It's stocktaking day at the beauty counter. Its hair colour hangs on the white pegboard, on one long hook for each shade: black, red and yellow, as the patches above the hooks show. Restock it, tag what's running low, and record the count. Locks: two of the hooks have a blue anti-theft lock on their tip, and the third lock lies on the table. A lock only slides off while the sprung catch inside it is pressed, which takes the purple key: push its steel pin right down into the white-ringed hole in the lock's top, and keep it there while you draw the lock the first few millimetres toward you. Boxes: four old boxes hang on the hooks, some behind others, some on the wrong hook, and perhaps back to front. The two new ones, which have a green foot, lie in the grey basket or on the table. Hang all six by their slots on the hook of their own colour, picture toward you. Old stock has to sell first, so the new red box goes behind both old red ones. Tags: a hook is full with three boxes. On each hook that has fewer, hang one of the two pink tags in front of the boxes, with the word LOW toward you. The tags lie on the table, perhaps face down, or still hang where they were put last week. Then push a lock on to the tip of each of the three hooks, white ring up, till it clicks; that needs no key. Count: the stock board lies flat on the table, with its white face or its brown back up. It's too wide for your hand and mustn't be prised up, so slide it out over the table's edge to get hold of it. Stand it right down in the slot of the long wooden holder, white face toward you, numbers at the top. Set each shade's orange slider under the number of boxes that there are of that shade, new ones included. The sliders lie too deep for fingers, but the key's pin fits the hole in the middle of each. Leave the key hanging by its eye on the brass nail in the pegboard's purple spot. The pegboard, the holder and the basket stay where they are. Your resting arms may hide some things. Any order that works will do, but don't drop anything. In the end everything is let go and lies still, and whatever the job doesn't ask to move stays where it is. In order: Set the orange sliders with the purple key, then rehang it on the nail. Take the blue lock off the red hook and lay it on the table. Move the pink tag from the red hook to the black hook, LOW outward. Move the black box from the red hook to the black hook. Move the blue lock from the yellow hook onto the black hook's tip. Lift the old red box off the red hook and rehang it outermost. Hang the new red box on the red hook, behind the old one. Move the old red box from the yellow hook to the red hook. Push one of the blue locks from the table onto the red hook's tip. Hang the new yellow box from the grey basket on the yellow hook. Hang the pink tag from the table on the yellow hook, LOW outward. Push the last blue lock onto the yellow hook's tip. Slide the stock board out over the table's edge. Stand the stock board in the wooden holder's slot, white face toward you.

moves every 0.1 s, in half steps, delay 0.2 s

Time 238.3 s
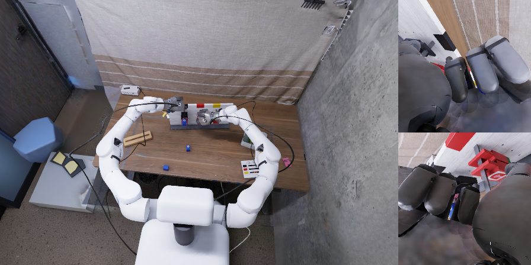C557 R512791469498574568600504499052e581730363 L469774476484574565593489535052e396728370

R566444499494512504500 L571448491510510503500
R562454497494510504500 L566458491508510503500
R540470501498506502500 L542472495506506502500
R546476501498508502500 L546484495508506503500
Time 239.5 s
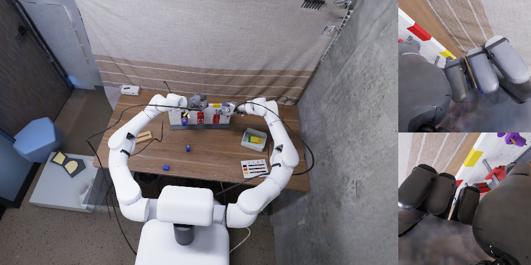C557 R548774467506582557597510476052e594720355 L503763471490561579598494517052e409726377

R558514498494510504500 L544540495506506504500
R578522496492514505500 L557554486504508504500
R552514498496510502500 L539538487502506502500
R544520499496508502500 L533538491502506502500
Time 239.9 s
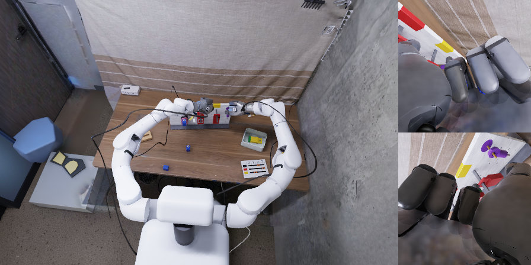C557 R560777466507584553594511469052e596719354 L512771469493557582599495512052e414730378

R550532498494508504500 L538548495506506504500
R566546497492512505500 L547562488504508504500
R542530497496508502500 L531546488
R514512497 L527544492502504504500
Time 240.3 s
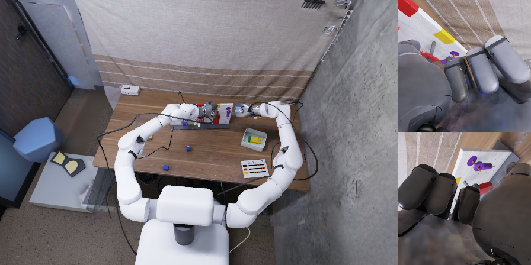C557 R569782466508586551592513464052e596720353 L518779469495554584600497508052e417733378

L534550497506504504500
L539562489504506502500
L525546490
L518538495500502502500
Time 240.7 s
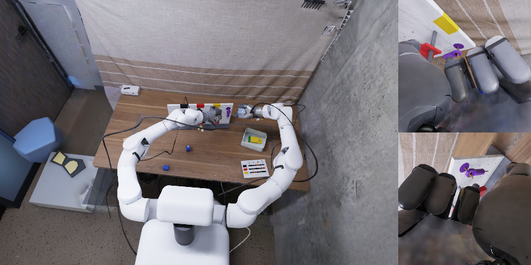C557 R570783466509586550592512463052e596720353 L524787468496552586600498506052e422737378

L516532499
L518534495502502502500
L514530495
L512524495
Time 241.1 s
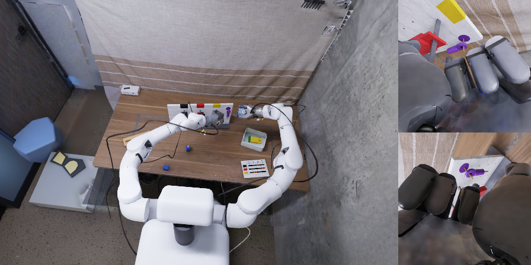C557 R570783465509586550592512463052e596720353 L527794467496551586600499505052e425740377

L510518497500502502500
L508516499
L508514499
L508514499502502500500
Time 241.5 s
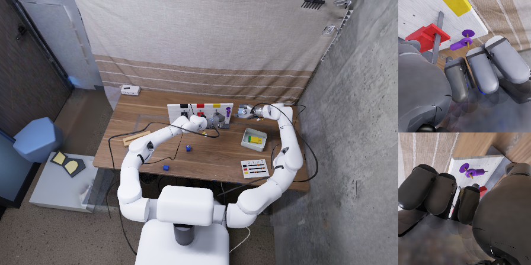C557 R570783465509586550592512463052e596720353 L529798467497551586600500504052e427741377

L508514497
L506512498
L504504498
hold
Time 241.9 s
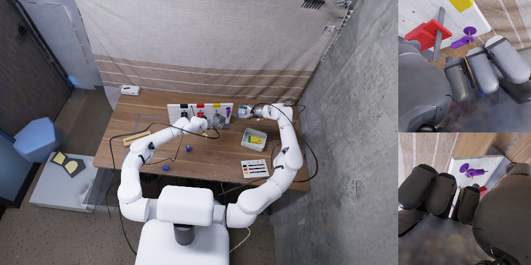C557 R570783465509586550592512463052e596720353 L530800467497550586600500503052e427742376

hold
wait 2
R495504486490512507500 L500514524
R490506471481526513500 L500528548
R487508463477528514500 L494530551
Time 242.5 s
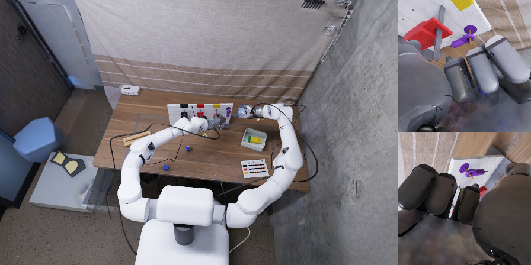C557 R570783465509587548590514459052e597721352 L530801468498550587600499502052e430742376

R489508463477528514500 L495524542
R487508465479528514500 L499516534
R491510465479528514500 L500512528
R491510465477528514500 L499506518
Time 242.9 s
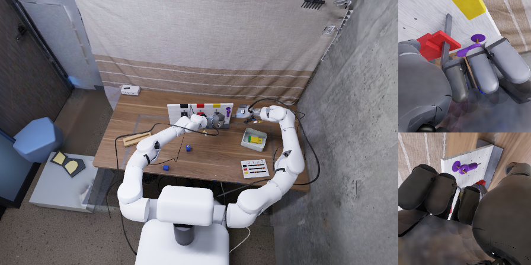C557 R567784458507595531577515438052e599724349 L529806476498550586600500503052e436741377

R491512465477528514500 L501500508
R492512469479528514500 L500498502500500500460
R492514469479528512500 L502496500500500500460
R489514467477528512500 L500496502500500500461
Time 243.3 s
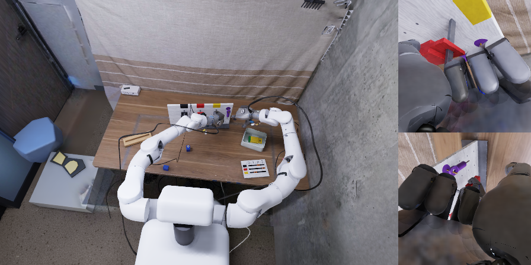C557 R564785451500599515560512421052e602727344 L529807478497550586600500503042e440741377

R485514465477526514500 L500496502500500500461
R487516467477528514500 L502498500500500500461
R488516469477528514500 L502498500
R486514469479526514500 L501502492
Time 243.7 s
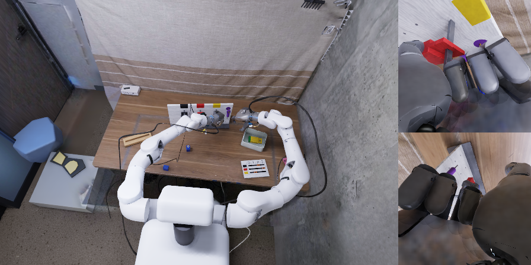C557 R562787444489599497539502408052e606730338 L529807478497550586600500503042e439741377

R486512469479528514500 L501504484
R486512469477528514500 L500508472
R484512469477528514500 L499508464
R484510471477528514500 L499506462
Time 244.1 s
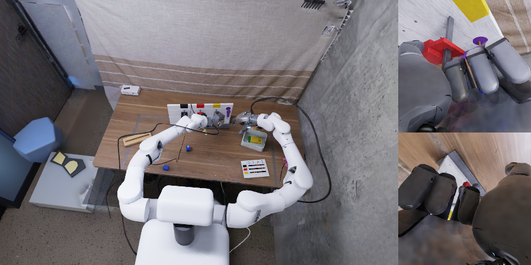C557 R559788438476596485519490402052e608731332 L530807475497550587600500503042e436742376

R486510471479528514500 L501504462
R484510471479528514500 L499504464
R486512471477528514500 L499504464
R484510473477526516500 L499504464
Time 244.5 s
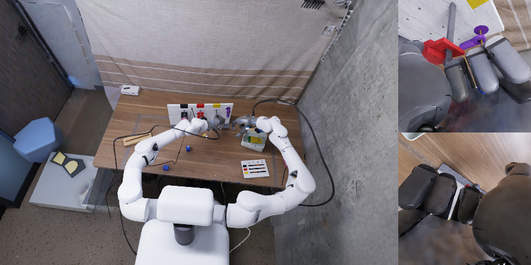C557 R556790433462590477500475403052e610731328 L530808468497550587600500503042e431745375

R486510475479528514500 L501502460
R488510475479528514500 L501502456
R486508473479528516500 L500500452
R486508477479528514500 L497500456510512505490
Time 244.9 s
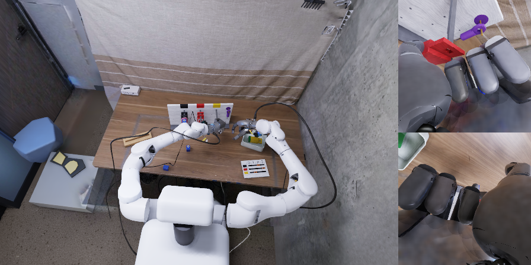C557 R554791428449581473486461409052e611731326 L531807461497550587600500503042e426746374

R488508479479528514500 L493498462519524509490
R486506479479528516500 L489502465521528510490
R490508479479530514500 L487500467521528510490
R489508481479528514500 L489498467523530510490
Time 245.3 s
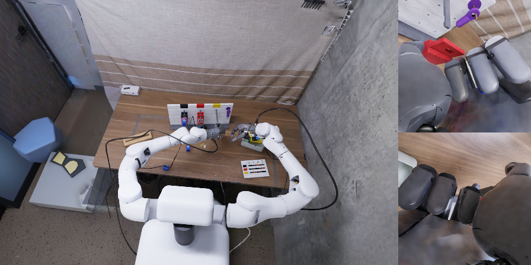C557 R551792423434570473473445421052e612731324 L530807453507540591599505490042e419747373

R487506481479528514500 L487498467523530512490
R489506483479530514500 L487500467521528512490
R489506483479528514500e498514494 L489496467521528510490
R491508483479528514500e498516496 L489496467523528510490
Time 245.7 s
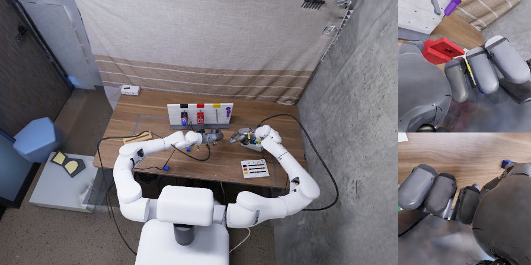C557 R548794419420557479464428441052e612731322 L528806446526525593593518469042e410745372

R487506485479530516500 L488498469523528510490
R489504485479528514500 L489500467521530510490
R491506485479528514500 L489498467521530510490
R489506487479530514500 L488498469521528510490
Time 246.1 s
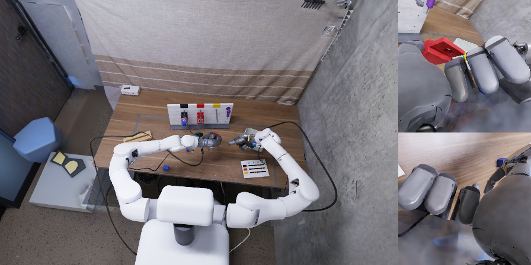C557 R545795415411545489463416462052e612733321 L527805439545512589583531454042e404742371

R491508489479530514500 L488498469521528510490
R493506488481528513500 L488496469523528512490
R495508490481530513500 L490496469523528512490
R495510490479530514500 L490496469521528510490
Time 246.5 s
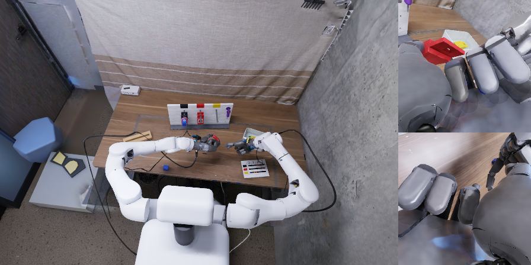C557 R543796412406535500466408481052e611734320 L526804434559504580571544445042e401739370

R497510490479530514500 L490496469521528510490
R495510490479530514500 L488496471523528510490e490458507
R497510490479530512500 L490496469523528510490e495452512
R498512494479530512500 L488496473523528512490
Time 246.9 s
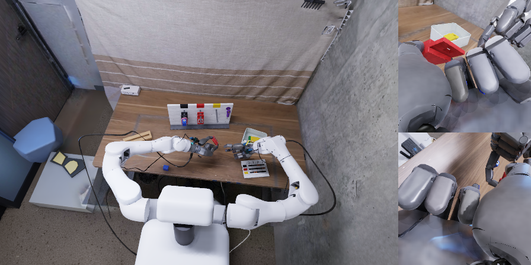C557 R540797408405524518476403505052e612736318 L524803426577496564554559440042e398734370

R498512494479530514500 L488496473523528512490
R497516490477530514500 L488496471521528510490
R497518490477530512500 L490494471521528510490e541388535
R493516490479530512500 L488494473525530514490e565364539
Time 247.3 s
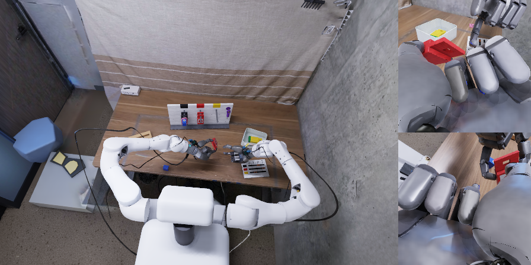C557 R538798407407518533489403522052e613735315 L523802420587493549539570440042e400724372

R491514491479530514500 L482498475527532516490
R495512492486516507500e499508486 L480500475525530516490
R502510494e498516494 L482502475525530516490
R502502502 L484500475523528514490e610400500
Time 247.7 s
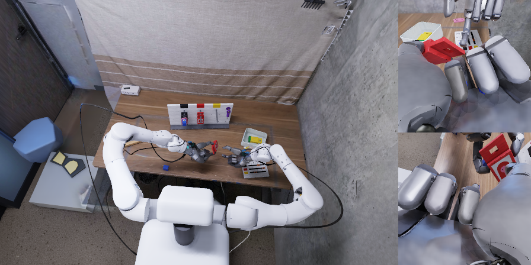C557 R537800405413517546502407536052e613734311 L522801413596493527521583447042e415700377

L484502479521524514490e600420493
L485502483517520513490
L489502491509512507490
L493502490508510505490
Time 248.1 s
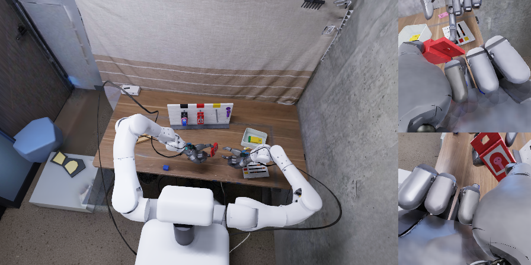C557 R537800405413516546502407536052e613735311 L520800409599497511507590456042e430687377

L495500488510510505490e551474488
Re496518496 L495500484511514507490
Re494522496 L493500486511514507490
L493500490508510505490
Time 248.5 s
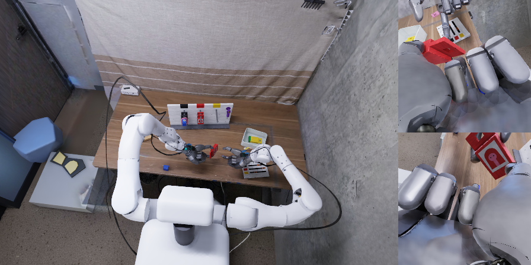C557 R537800405413517546501407536052e613736311 L520800406600499504502592461042e438683375

L496500494504506504490
hold
hold
hold
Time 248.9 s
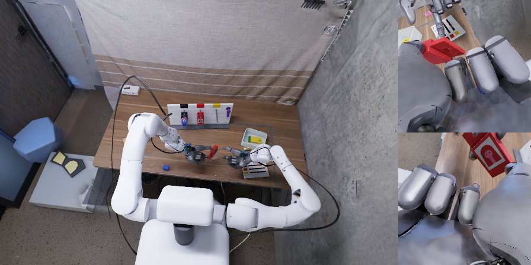C557 R537800405413516546502407536052e612738311 L519800405600502500498593464042e443680374

hold
hold
hold
hold
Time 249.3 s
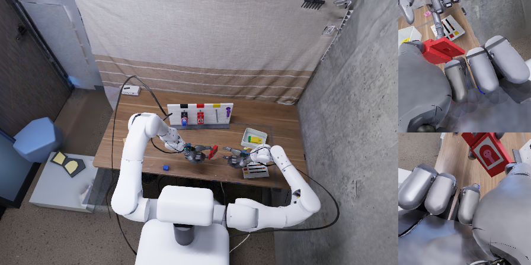C557 R537800405413517547502407536052e612738311 L519800405600502500498593464042e443680374

R479504508
R461506515
R465500511
R473500512
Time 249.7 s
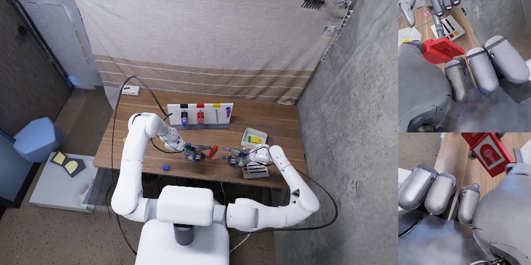C557 R533801406413517547501407537052e611741312 L519800405600502499498593464042e443680374

R475502514
R477500512
R483500511
R483500511
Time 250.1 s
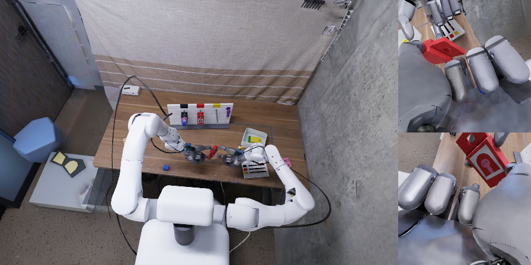C557 R528802408413517546502407537052e609745315 L519800405600502499498593464042e443680374

R485500511
R492500507
R492500507
R491502509e501492512
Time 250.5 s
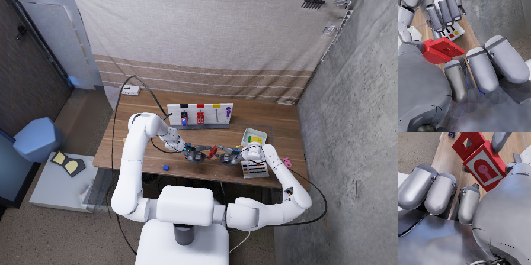C557 R526802410413516546502407536052e608747317 L519800405600502499498593464042e443680374

R487502511e501492514
R491500509
R494500504
R498498502
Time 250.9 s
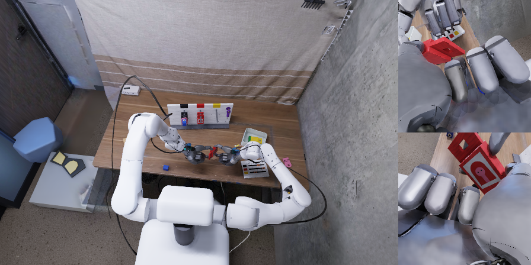C557 R523803411413517546502407537052e608746318 L519800405600502499498593464042e443680374

R500498502502500498460
R500498502502500498460
R500500502500500498461
R500500502500500498461
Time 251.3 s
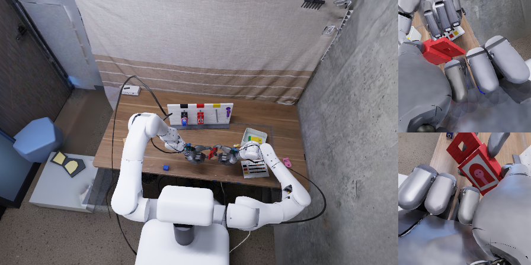C557 R523803411413517547502407536042e608746319 L519800405600502499498593464042e443680374

R500500500500500498461
hold
hold
hold
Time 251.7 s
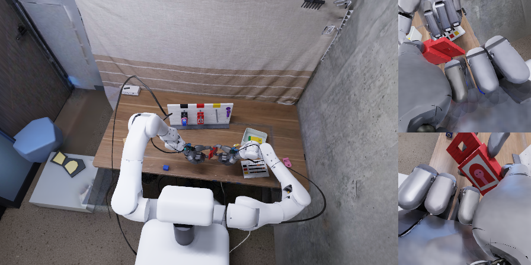C557 R523803411413517547501407536042e608746319 L519800405600502500498593464042e443680374

hold
L500500500500500500518
L500500500500500500518
L500502500500500500515
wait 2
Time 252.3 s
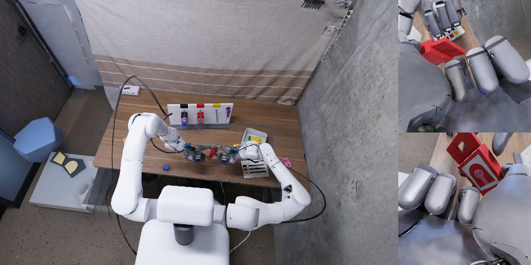C557 R523803411413518546500407537042e608746319 L519800405600502499498593464053e443680374

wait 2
L476498498498486494500
L450496496493470490500
L435500491487464491500
L441500492487466491500
